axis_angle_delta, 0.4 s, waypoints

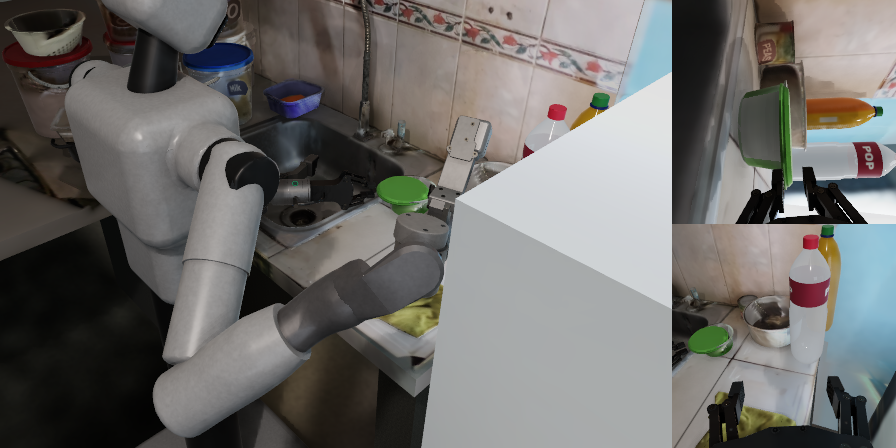R 252 -442 467, 90 35 -27, 36 -93 -2, 72. L 447 -56 215, 82 -57 -5, 5 -2 100, 18. Camera -392 -858 949, 55 60 -58, 74 -67 0

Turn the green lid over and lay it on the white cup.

left position: 0.2 -0.1 1.0; rotation: 0.73 -0.27 0.62 0.3
